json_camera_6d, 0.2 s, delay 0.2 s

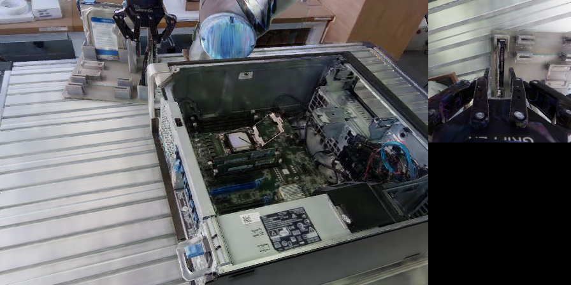R -159 -216 747, -12 68 72, -99 -4 -12, 31. Camera 520, 12 -68 -72
{"arm": {"position": [-0.159, -0.216, 0.747], "rotation": [0.051, 0.729, -0.682, -0.992, -0.044, -0.120], "gripper": 0.031}}

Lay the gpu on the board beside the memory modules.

{"arm": {"position": [-0.163, -0.199, 0.765], "rotation": [0.049, 0.729, -0.683, -0.992, -0.046, -0.120], "gripper": 0.032}}
